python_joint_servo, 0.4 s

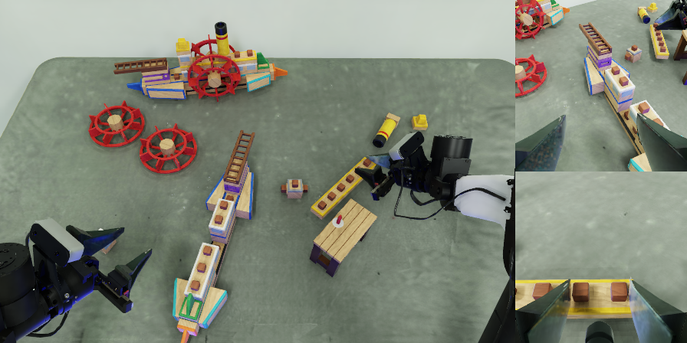R joints -7 115 61 13 -44 -30, 477 -243 44, 59 62 -52, 70 -71 -5, 45. L joints -13 31 25 -21 21 12, 232 186 175, 72 -54 -44, -59 -80 1, 58. Camera -7 -8 715, 57 0 -82, 1 -100 0
right.servo_j([-0.117, 2.001, 1.058, 0.218, -0.770, -0.518])
right.gripper.move(0.045)
left.servo_j([-0.224, 0.538, 0.428, -0.361, 0.368, 0.203])
left.gripper.move(0.058)

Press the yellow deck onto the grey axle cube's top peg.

right.servo_j([-0.116, 2.049, 1.039, 0.344, -0.775, -0.524])
right.gripper.move(0.000)
left.gripper.move(0.060)
